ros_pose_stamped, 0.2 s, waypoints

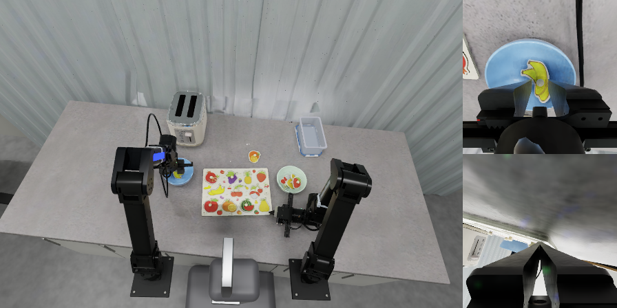R 234 -165 18, 28 79 -54, -95 14 -29, 0. L 398 250 51, 23 0 -97, -8 100 -2, 25. Camera -104 19 1037, 52 -1 -86, 2 -100 2
right_pose: {position: {x: 0.2343, y: -0.1645, z: 0.0179}, orientation: {x: -0.624, y: 0.617, z: 0.206, w: 0.433}}
right_gripper: {position: 0.0000}
left_pose: {position: {x: 0.3978, y: 0.2495, z: 0.0513}, orientation: {x: -0.042, y: 0.992, z: -0.005, w: 0.115}}
left_gripper: {position: 0.0245}

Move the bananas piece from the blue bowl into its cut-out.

right_pose: {position: {x: 0.2323, y: -0.1735, z: 0.0060}, orientation: {x: -0.636, y: 0.633, z: 0.185, w: 0.401}}
left_pose: {position: {x: 0.4043, y: 0.2505, z: 0.0484}, orientation: {x: -0.035, y: 0.990, z: -0.002, w: 0.134}}
left_gripper: {position: 0.0238}
